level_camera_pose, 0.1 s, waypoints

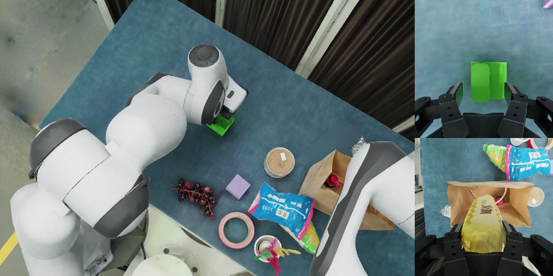R 394 984 118, 0 100 -1, -88 1 47, 46. L 38 1298 367, 14 98 -13, -59 -2 -81, 55. Camera 1377, 0 98 22, 100 0 0
R599746279500600499412501547046 L509824342514598487441498419055

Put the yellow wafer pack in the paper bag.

R599760279500600499412500547046 L511829342516598487440499420055
